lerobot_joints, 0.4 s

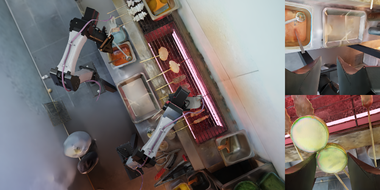R joints 33 118 117 -66 16 47, 398 -54 315, 46 -3 -89, -27 -96 -11, 50. L joints 47 71 70 -82 42 35, 191 352 352, 54 -40 -74, 1 -88 48, 26. Camera 221 12 1364, 2 4 -100, 91 -42 0
{"right_j1.pos": 33.2, "right_j2.pos": 118.4, "right_j3.pos": 117.0, "right_j4.pos": -66.2, "right_j5.pos": 15.9, "right_j6.pos": 47.1, "right_grip.pos": 57, "left_j1.pos": 46.5, "left_j2.pos": 71.4, "left_j3.pos": 69.9, "left_j4.pos": -82.4, "left_j5.pos": 41.5, "left_j6.pos": 35.4, "left_grip.pos": 30}

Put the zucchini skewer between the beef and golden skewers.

{"right_j1.pos": 29.1, "right_j2.pos": 131.7, "right_j3.pos": 127.0, "right_j4.pos": -65.4, "right_j5.pos": 23.7, "right_j6.pos": 60.4, "right_grip.pos": 8, "left_j1.pos": 46.5, "left_j2.pos": 71.4, "left_j3.pos": 69.9, "left_j4.pos": -82.4, "left_j5.pos": 41.5, "left_j6.pos": 35.4, "left_grip.pos": 31}
